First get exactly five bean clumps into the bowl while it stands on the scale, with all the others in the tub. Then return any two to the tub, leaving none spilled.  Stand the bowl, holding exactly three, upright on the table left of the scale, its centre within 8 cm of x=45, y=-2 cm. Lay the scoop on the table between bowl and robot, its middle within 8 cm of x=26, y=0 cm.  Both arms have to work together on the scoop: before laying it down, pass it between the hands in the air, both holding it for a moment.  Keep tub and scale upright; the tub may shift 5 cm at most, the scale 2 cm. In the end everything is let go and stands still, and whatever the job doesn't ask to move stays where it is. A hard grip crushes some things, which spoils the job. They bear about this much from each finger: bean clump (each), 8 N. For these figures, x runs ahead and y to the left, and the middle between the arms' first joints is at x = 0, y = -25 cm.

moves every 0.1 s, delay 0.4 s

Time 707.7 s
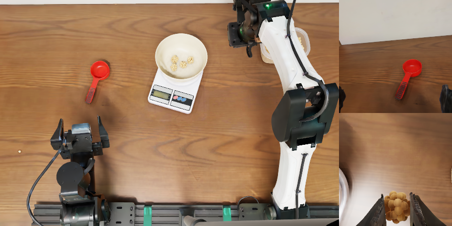C572 R551691371497594533600500509021 L435679304482513597597517515090

R541496502499510501500
R541499504499510501500
R541503507499510501500
R533519508498508501500
R523529508497505501500
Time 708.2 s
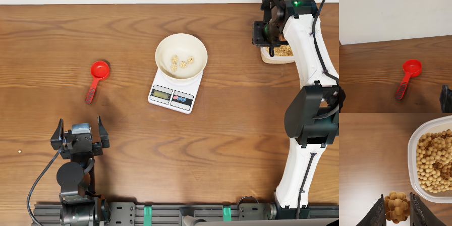C572 R570692370502596530600500495021 L435679304482513597597517515090

R514531509498503501500
R510528507
R508521505
R506521501497501501500
R503522502497501501500
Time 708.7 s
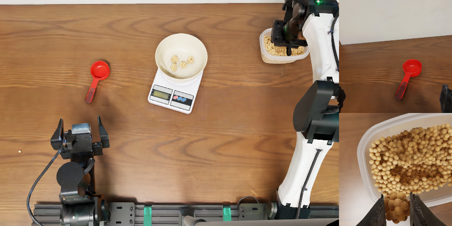C572 R584696372505596527599500484021 L435679304482513597597517515090

R501523502
R501521502
R501520501
R501520501
R501520500497500501500
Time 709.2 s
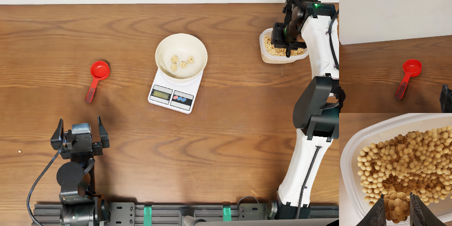C572 R586701374505596528599500483021 L435679304482513597597517515090

R501519499497500501500
R501516500
R501513500
R501511500
R501510500
